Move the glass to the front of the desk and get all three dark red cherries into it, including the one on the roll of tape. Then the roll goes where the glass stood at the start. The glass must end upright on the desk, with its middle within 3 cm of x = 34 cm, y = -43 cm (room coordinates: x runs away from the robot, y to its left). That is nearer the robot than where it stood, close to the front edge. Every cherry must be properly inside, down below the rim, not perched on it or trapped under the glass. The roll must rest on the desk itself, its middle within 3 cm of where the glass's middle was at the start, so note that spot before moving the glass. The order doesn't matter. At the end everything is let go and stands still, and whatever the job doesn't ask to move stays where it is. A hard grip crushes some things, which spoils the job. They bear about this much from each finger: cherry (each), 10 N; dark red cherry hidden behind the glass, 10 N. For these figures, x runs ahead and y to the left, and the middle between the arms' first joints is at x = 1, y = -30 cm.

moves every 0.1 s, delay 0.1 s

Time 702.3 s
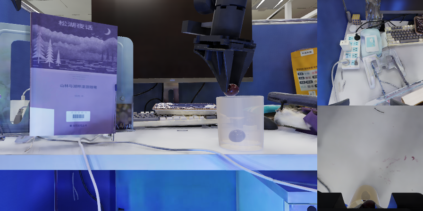C500 R537492351486594530589499545023 L426457347498569572600502500074

R499490487504499502500
R499490488504499502500
R499491488503500502500
R500491488503500502500
R500491488503500502500
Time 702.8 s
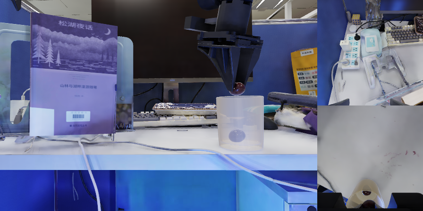C500 R538492347486594530589499545023 L426457347498569572600502500074

R499491490503500502500
R498491493503500502500
R497492495503500502500
R497492495503500502500
R497492495503500502500
R497492495503500502500
